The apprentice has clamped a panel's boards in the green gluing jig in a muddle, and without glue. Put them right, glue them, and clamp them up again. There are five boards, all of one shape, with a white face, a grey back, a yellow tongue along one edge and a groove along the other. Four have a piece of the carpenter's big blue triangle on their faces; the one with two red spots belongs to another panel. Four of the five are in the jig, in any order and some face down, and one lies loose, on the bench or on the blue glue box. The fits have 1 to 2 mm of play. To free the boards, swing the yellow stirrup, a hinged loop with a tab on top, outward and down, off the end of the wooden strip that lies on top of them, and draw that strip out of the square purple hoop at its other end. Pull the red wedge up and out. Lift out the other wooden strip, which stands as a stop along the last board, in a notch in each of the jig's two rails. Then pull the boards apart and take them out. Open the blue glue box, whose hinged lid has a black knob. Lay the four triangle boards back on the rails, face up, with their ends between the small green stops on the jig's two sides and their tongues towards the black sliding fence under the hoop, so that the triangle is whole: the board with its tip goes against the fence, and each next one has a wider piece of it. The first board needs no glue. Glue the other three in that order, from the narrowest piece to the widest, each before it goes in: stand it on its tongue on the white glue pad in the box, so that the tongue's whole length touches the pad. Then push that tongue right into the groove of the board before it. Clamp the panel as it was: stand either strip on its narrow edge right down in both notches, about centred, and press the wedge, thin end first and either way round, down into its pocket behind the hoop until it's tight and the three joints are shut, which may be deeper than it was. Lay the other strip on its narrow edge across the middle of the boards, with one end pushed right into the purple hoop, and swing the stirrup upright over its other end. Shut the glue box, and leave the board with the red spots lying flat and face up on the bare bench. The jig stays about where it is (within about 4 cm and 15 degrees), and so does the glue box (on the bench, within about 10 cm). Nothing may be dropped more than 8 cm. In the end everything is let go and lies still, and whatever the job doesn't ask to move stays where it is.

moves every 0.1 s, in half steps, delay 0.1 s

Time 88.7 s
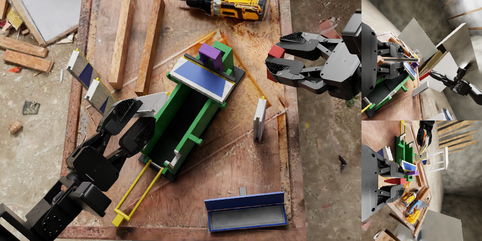C568 R510671341426543552557500582022e612600257 L449669318559517579558559444015e376623198

L475504487472494475490
L477506485472494473490
L475508487472492475490
L475508485472492475490
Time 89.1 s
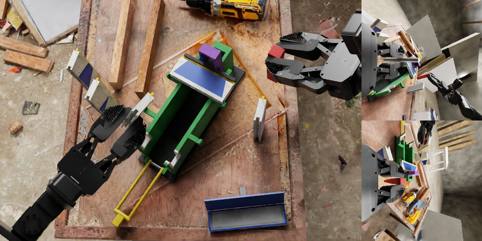C568 R510671341426543552557500582022e612600257 L445670316559521578569537437015e374620196

L475506487472492475490
L477508487472492475490
L477508487472490475490e495490482
L477510487472490475490e495490482
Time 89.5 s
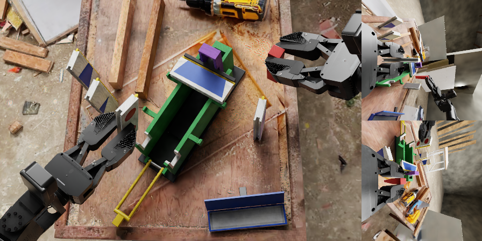C568 R510671341426543552557500582022e612600257 L440672313559526576577510437015e372617194

L477510485472490475490
L477512487471490477490
L479512488471490477490
L478512490474490476490
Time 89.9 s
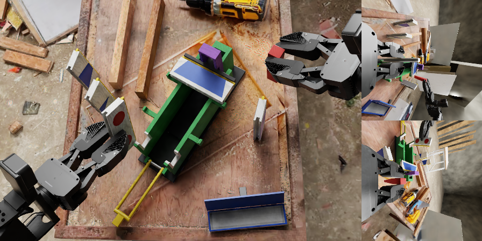C568 R510671341426543552557500582022e612600257 L435675310559532574581480445015e371614191

L478514490474488476490
L480520488471488477490
L480520490471488477490
L479516492473486478490
